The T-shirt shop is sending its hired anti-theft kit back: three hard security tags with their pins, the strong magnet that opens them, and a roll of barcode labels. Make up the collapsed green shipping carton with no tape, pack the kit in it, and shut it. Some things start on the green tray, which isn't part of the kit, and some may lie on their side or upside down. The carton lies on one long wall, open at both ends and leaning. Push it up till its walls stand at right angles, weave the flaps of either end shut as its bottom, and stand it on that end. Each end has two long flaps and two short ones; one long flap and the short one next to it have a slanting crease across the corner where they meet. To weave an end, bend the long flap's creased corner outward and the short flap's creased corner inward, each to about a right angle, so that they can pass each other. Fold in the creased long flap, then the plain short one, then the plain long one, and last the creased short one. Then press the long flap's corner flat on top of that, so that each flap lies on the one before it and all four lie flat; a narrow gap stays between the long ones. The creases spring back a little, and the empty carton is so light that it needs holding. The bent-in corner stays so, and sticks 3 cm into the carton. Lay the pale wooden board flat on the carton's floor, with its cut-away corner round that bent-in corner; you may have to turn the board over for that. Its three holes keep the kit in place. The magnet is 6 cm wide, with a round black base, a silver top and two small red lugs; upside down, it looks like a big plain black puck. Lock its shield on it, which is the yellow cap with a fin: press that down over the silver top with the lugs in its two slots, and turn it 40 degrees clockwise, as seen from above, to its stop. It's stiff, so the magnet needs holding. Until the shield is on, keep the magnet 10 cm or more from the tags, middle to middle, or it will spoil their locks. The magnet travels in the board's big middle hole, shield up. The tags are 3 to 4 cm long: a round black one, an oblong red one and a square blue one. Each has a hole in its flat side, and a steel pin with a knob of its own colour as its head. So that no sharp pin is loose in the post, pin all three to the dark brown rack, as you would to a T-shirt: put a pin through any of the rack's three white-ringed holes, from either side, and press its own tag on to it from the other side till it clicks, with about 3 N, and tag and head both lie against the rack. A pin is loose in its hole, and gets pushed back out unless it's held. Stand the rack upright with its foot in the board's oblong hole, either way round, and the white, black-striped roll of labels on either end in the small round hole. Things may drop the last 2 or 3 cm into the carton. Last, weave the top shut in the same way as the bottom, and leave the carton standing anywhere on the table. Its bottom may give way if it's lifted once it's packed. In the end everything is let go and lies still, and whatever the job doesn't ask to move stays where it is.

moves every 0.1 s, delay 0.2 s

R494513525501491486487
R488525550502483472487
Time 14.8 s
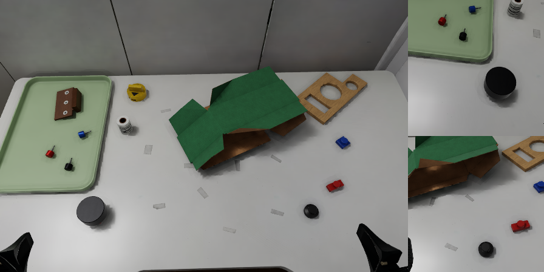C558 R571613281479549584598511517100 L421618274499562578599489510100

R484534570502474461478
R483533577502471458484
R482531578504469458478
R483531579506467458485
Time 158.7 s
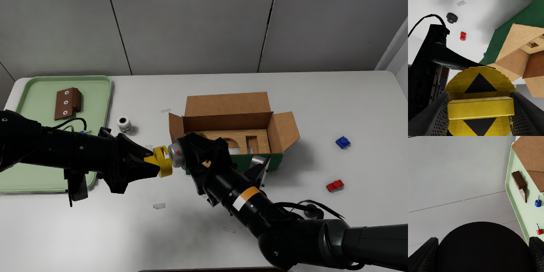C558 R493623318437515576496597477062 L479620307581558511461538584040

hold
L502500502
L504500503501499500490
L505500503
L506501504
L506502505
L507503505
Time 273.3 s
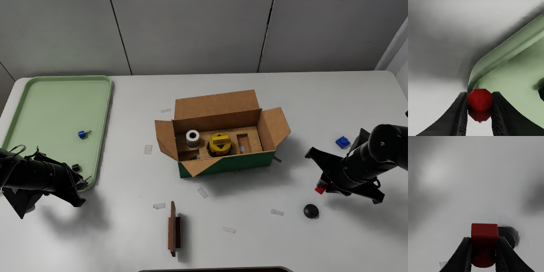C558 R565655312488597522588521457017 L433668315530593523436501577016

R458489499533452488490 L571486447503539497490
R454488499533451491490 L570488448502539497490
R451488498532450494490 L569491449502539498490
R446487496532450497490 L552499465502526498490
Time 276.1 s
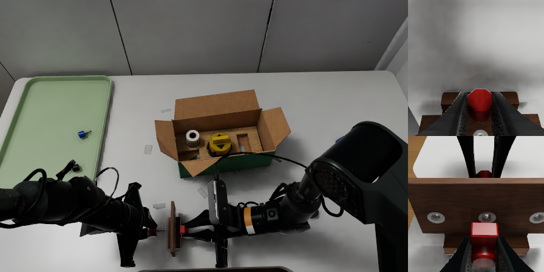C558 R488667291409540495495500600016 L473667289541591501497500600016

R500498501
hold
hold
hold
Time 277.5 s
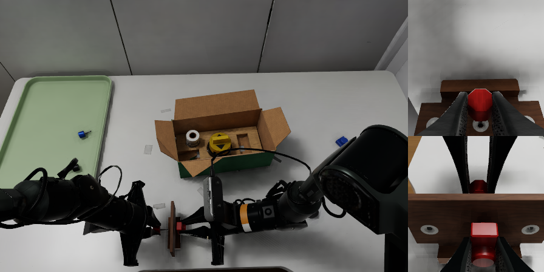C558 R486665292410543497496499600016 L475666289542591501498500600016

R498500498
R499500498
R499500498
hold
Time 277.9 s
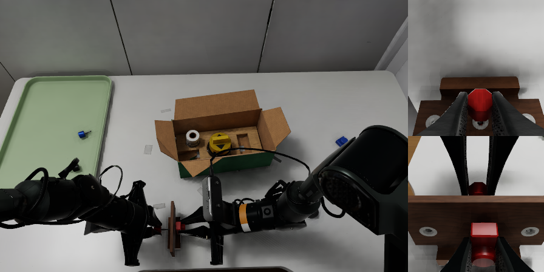C558 R486665292410543497496499600016 L475665289542591501498500600016

hold
hold
hold
hold
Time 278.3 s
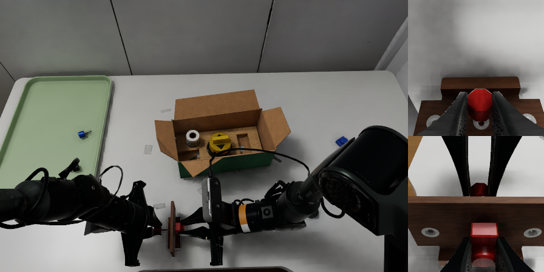C558 R486665291410543496495499600016 L475665289542591501498500600016

R499500499
R497500498 L500502501
R497500498 L501501501
R498500500 L502501501
L502501500
L502501500
L502501500
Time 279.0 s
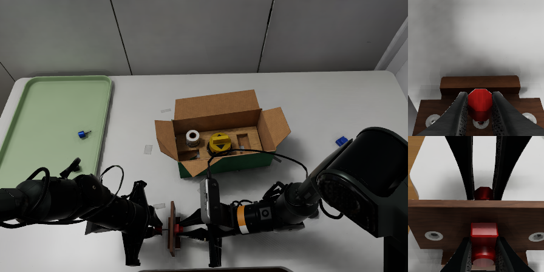C558 R485665291410543496495499600016 L476665289542591501499500600016

L502501501
L503501501
L503501501
L503501500
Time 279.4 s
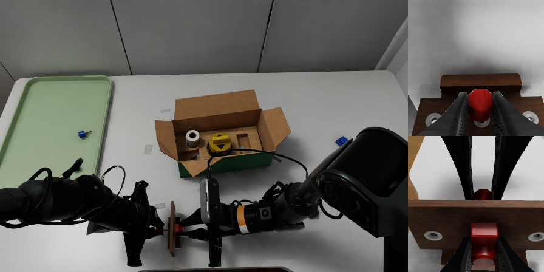C558 R485665291410543496495499600016 L477666289542591501499500600016

L503501500
L503500500
L503500500
L503500500
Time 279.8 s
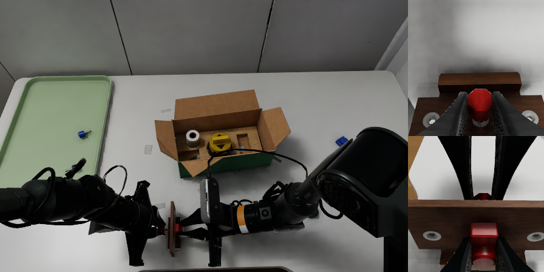C558 R485665291410543496495499600016 L477666289542591501499500600016

L504500500
L505500501
R499500500 L505500501
L504500501
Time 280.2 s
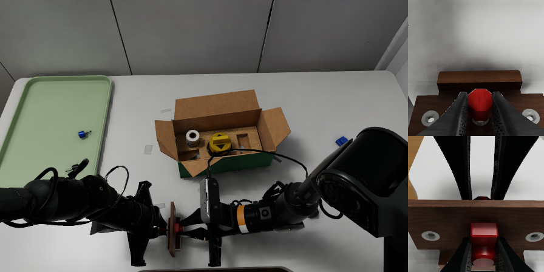C558 R485665291410543496495499600016 L478666289542591500499500600016

L503499501
L502499500
hold
hold
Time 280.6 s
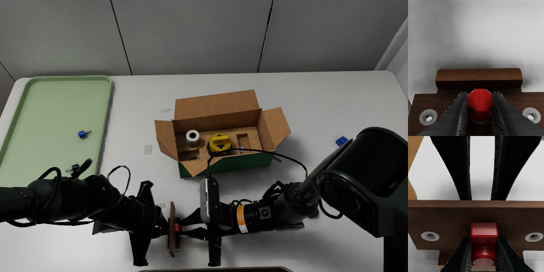C558 R485665291410543496495499600016 L479666289541591501499500600016

R499500500 L503499500
R498500500 L505500500
R498500500 L507500500
R497500500 L508499500
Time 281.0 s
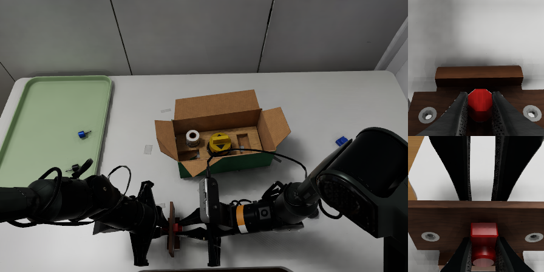C558 R484665291410543496495499600016 L480666289541591501499500600016

R496500500 L509499500
R495500500 L509499500
R495500499 L509499500
R494500500 L511499500
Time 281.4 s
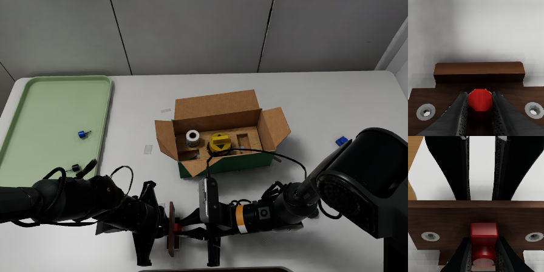C558 R484665291410543496495499600016 L481666289541591501498500600016

R494500499 L511499500
R494500499 L510499500
R493500499 L510499500
R493500500 L510499500
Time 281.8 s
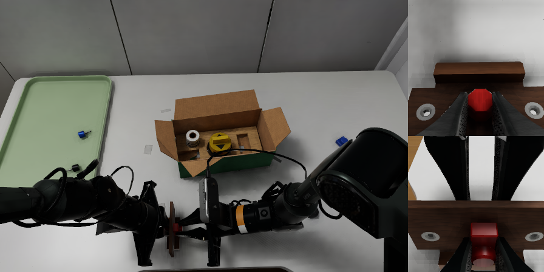C558 R484665291410544497496499600016 L481666289541591501498500600016

R493499499 L510499500
R493499500 L510499500
R493500499 L510499500
R493500499 L510499500
R493500499 L510499500
R493500499 L510499500
R493499499 L510499500
R493500499 L510499500
R493500499 L510499500
R497501500 L505500499
R500502500 L499502498
R499502500501500501514 L500502498499501498514
R499501500501500501510 L500502498499500499510
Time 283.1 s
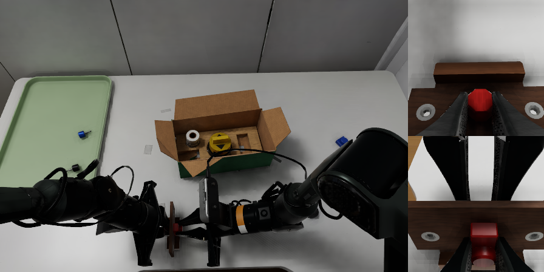C558 R484665291410544497496499600016 L481666289541591501499499600016

R499501500501499501507 L500501498499500499507
L499501498
L499501498
R500501498 L499502498
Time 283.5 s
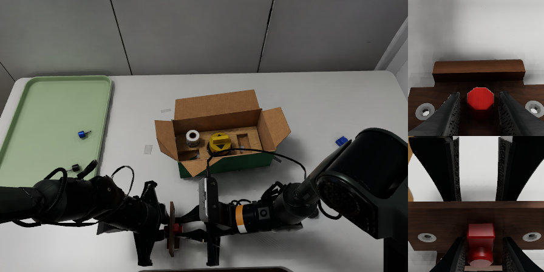C558 R484665292410544498497499600026 L481666289542591501499499600026

R500501498 L498502498
L498502498
R508497498 L494493498
R516493499 L491485498
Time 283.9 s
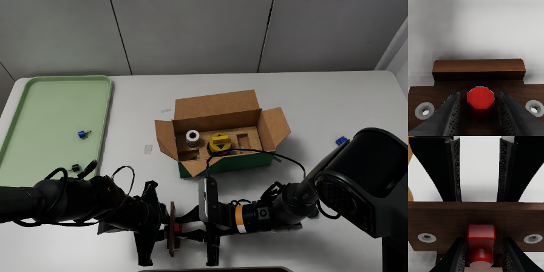C558 R484665291410543497496499600026 L482666289542591501499499600026

R523491499 L488481500
R526489499 L486480503
R542491504512501490500 L472485522501496501500
R558492509523502479500 L459490540501493501500
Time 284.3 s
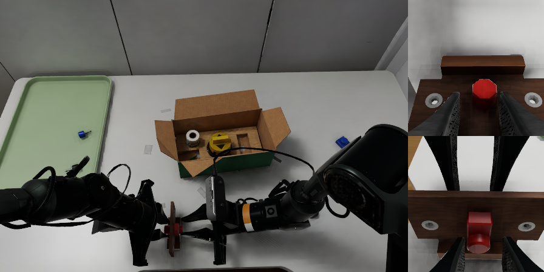C558 R489663292410543497496499600026 L479662289542591499500501600026

R570497515531502470505 L450495555502491500500
R576503518533503466505 L448498559503492500500
R578505520531502464506 L446502559502492501504
R579505520529502463500 L445503559502492501500
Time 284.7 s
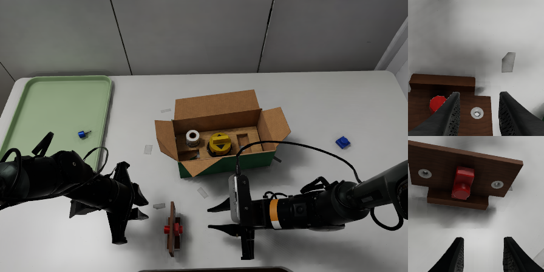C558 R508659297422560514494469595030 L464660303542590504488501599026

R580504521525502461505 L444503559502493501500
R581503519523502460500 L444503559501493501500
R582502519518502459505 L445503559501492501500
R582502517514502458500 L444502558501492501500
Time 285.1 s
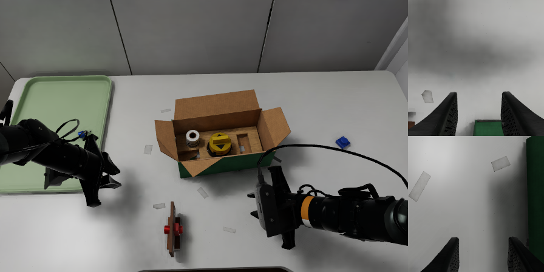C558 R531659305449577538477445580035 L446662322542590510477500597029

R582501518507504457505 L444502558501492501500
R582499520504504456500 L444502558501491501500
R581497524498504456505 L443502557500491501500
R581496525494505457500 L443502557500490501500
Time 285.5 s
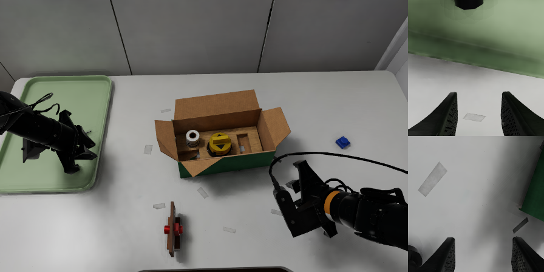C558 R555660312486586549452451573041 L427663342541590515468499595029

R577498524488505459500 L461500537499493501500
R573499521485508462500 L479499517499496502500
R556497508487506471500 L493499503
R540495494490505480500 L498499500
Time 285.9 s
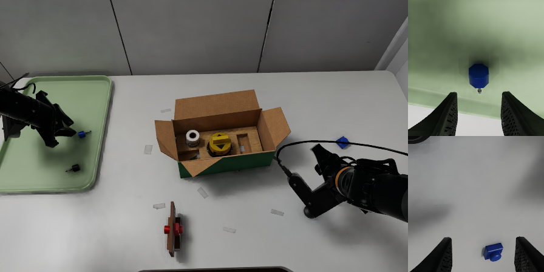C558 R578659323525586544438480576044 L413664355539590518459499591029

R530509545494507487500 L498498501
R527524600496511489500 L498498501
R520521591499510493500 L499498501
R514511547500506495500 L500499501
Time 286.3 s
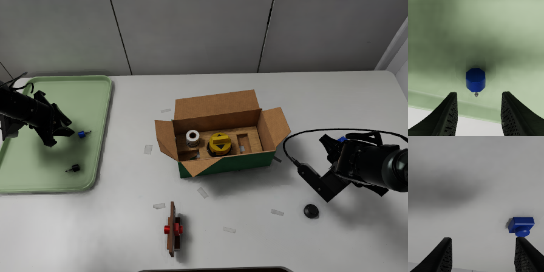C558 R587662338542584534441497580044 L413664355538591517459500591029

R510503505498504497500 L500499501
R509500494498504497500
R508499494498504497500
R508499495499504498500
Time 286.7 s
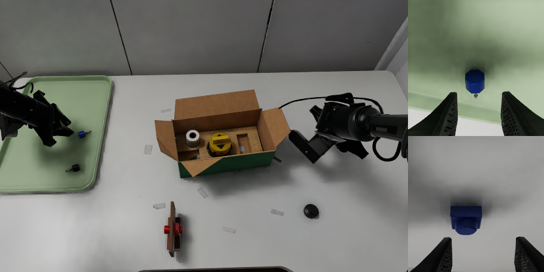C558 R588666351545582534442498581044 L412664355538591517459500591029

R507499495499504498500
R506499496499503499500
R504499497
R502499499
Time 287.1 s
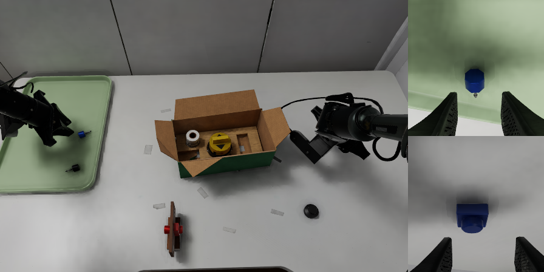C558 R589666350547582533444499583044 L412664355538591517459500591029

hold
hold
hold
hold
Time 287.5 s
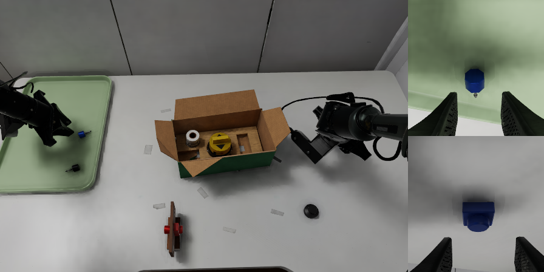C558 R590666349548582532445500583044 L412664355538591517459500591029

R505507502500501500500 L504507501
R509513504 L507513501500499500500
R510516505500502500500 L508517501
R508515507 L508520500
R505512508 L508519498499498499500
R503509507502500501500 L507515498
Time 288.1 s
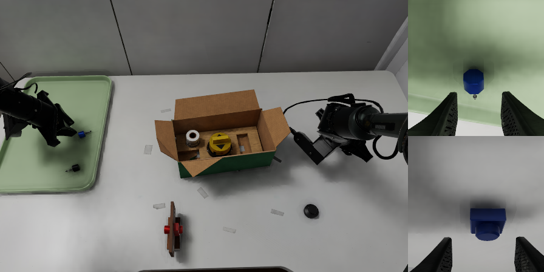C558 R594670350549582529447502585044 L414667356537591518459499591029

R502508506502500501494 L506514499
R502508506502499501494 L505513499
R502508507 L505514499
R502509507 L506514499
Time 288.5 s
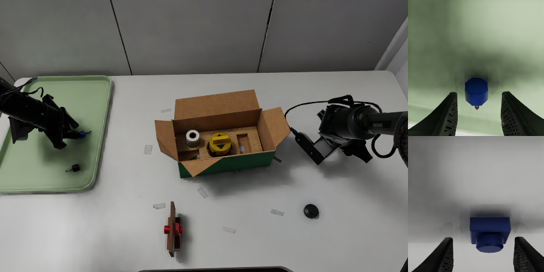C558 R595672351550582529448501586039 L416670356537591518458499591029

R500506506 L505511498
R499504504501499501477 L503509498499499498478
R498502503501499501477 L502507497499499498478
R497501503501499501487 L502506497499499499490
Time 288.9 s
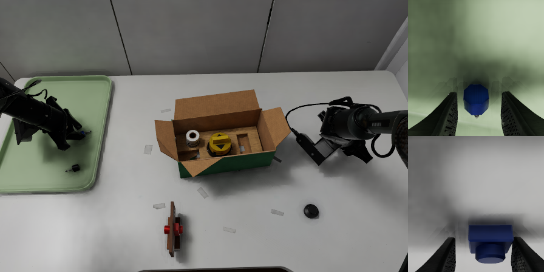C558 R596674352550582529448501585028 L417672357537591518458499591018

R497502503501499501490 L501506497499499499492
R497502503501499501490 L501506497499499499492
R497501503501499501490 L501506497499500499493
R498501502 L500505497
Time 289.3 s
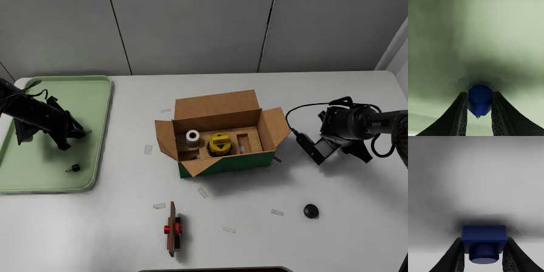C558 R596674352550582529448501585026 L417672357538591518458499591016

R498501501 L500505497
R499501500 L500505497
R499501500 L500504497
L500504497
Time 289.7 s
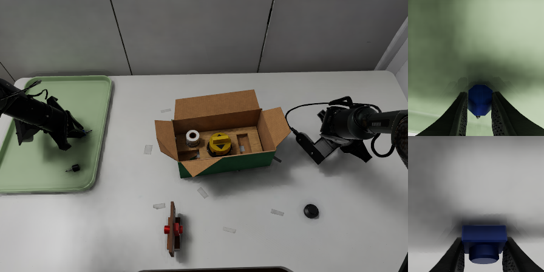C558 R596674352549582530447500585026 L417672357538591519458499591016

L500504497
L500504497
L500503498
L500503498
L500503498
L500503498
L500503498
L500503498
L500503498
L500503498
L500503498
L500503498
R500486499 L502489494
R499471499 L504475491
R493399495521499505490 L516473472499503500490
R489332492544500509490 L527471458500507500490
R485380489535500510490 L537473449503511501490
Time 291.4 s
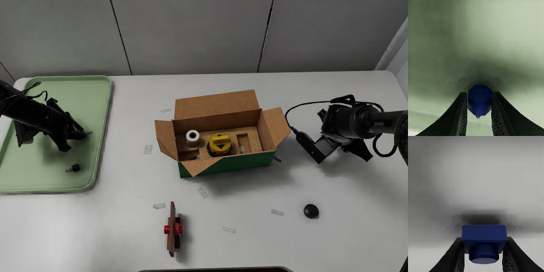C558 R595666352546582533447496585026 L418672352538591515457503590016

R480463487514499510490 L540476448506512501490
R464518476503496517490 L542478448507512500490
R450522467505495524490 L542480448507511500490
R440504464512494530490 L544481446506511499490
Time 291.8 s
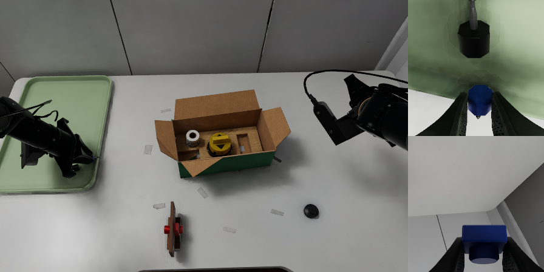C558 R590640348537575555449467579026 L431669331540591508469505595016

R436490465516494534490 L545483445506511499490
R435485464516494536490 L543483447506511499490
R434484463515494537490 L543483448507510499490
R434484462512493538490 L543484448507510499490
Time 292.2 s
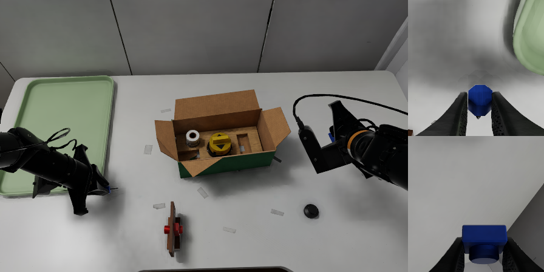C558 R570641335506575566458442570026 L446667308541591502482506598016

R435484462509491538490 L543485448506510498490
R437491462503490536490 L544488449506509498490
R437498463498490535490 L545490450505508498490
R439509463489491532490 L537497470505504497490
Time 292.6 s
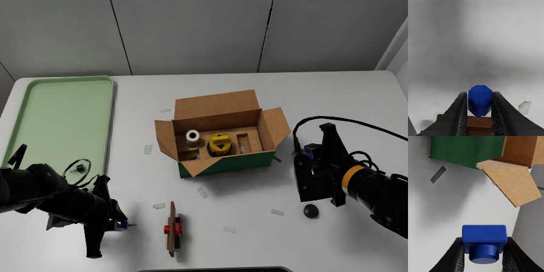C558 R550638321471566570479425562026 L460665287540592497497504600016

R441516464484491529490 L529503489504500496490
R443523464477492526490 L523500504505498496490
R443526464474492524490 L522497509505499497490
R443526464471493523490 L517493509504499497490
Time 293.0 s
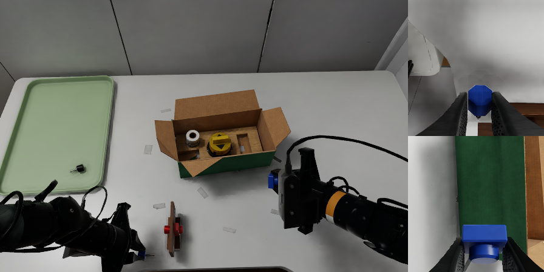C558 R531644308444563553495433574026 L468668277540592496501503600016

R443525464469494521490 L514491510504499496490
R443524464468495519490 L512490511504498496490
R442523466469495517490 L512490511504498496490
R441522469470496516490 L511490511504499496490
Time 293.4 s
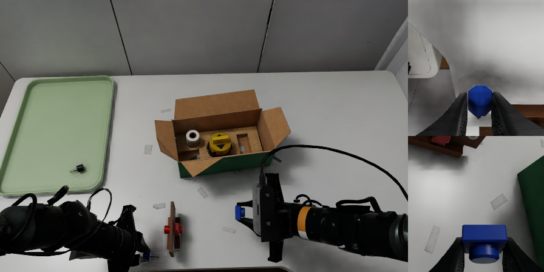C558 R514656294428565524498464593026 L470669277539592497501503600016

R440522470470497515490 L511490511503499496490
R450517482480499511490 L509491509503500496490
R460512492491501507490 L507492506502500497490
R471503501499502504490 L504495503
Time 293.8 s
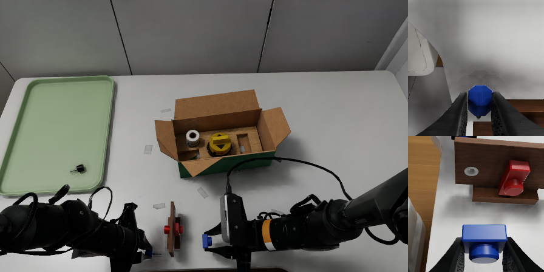C558 R496666282420560498496498600026 L471668279540592499500501600016

R477498504501502503490 L502497501
R485495505502501503490
R492495505
R496496505
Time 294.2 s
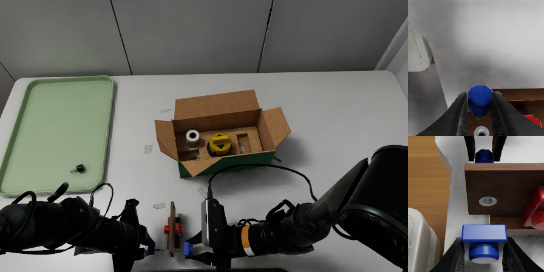C558 R489668281418558497497500600026 L472666279542591500500500600016

R496495505
R496495504
R496495504
R497496504
R497496503
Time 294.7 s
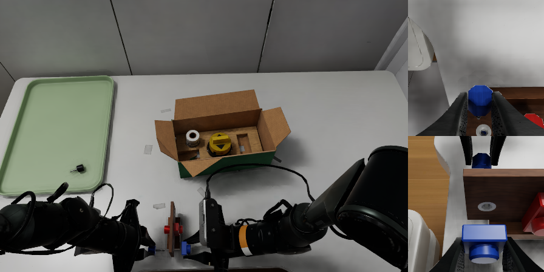C558 R489668281418558498497500600026 L472666279542591499501500600016

R498497502
R499498501
R499498500
hold
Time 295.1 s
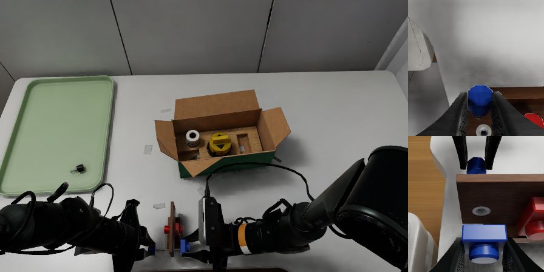C558 R488667282418557499498499600026 L472666279542591499501500600016

hold
R496497499 L502496502
R493495499 L504493503
R493496500 L505494503
R495499500 L505497501
R498502501 L504499499
R499503500 L504500498
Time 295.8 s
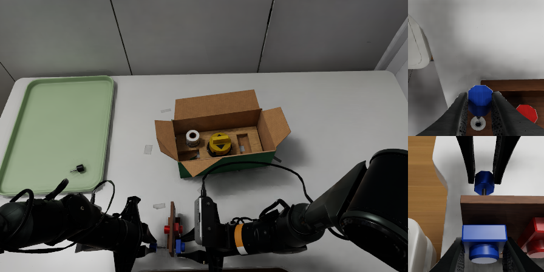C558 R486665281417555498497498600026 L473665280542591500500500600016

R500503501 L502500498
R501503501
R502503501
R502503500
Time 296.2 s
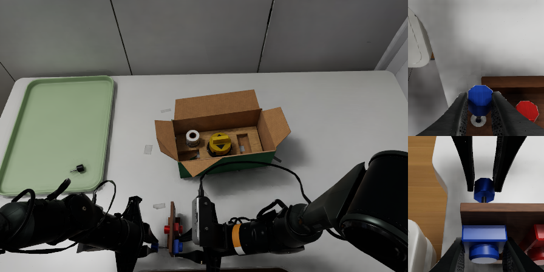C558 R485665282417555498497498600026 L474664280542591500500500600016

R502503500
R502503500
R501501501
hold
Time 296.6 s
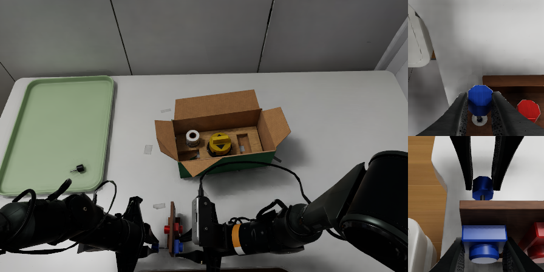C558 R485666281417556499497499600026 L474664280542591499500501600016

hold
hold
R500501500 L501501501
hold
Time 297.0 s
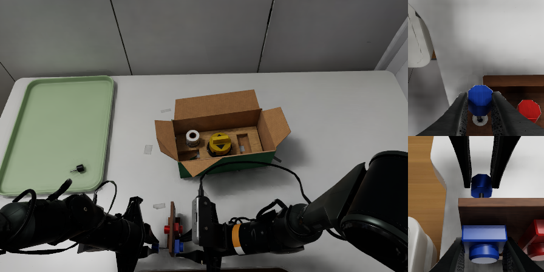C558 R485666282418557499498499600026 L475664280542591499500501600016

R499501500 L501501501
L501501501
L502501500
L502501500
L502501500
L503501500
